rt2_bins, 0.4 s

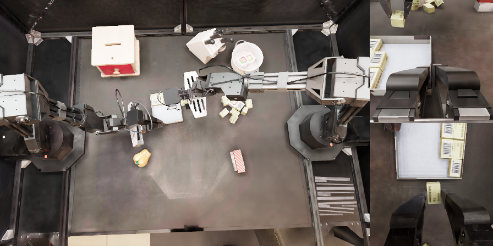R 122 2 59, 7 35 -94, 97 20 14, 19. L 53 95 28, 10 -90 -42, -99 -11 1, 1. Camera -146 15 917, 22 -1 -98, -4 -100 0

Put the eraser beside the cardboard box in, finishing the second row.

0 134 144 124 130 122 122 234 128 128 128 128 128 128 255
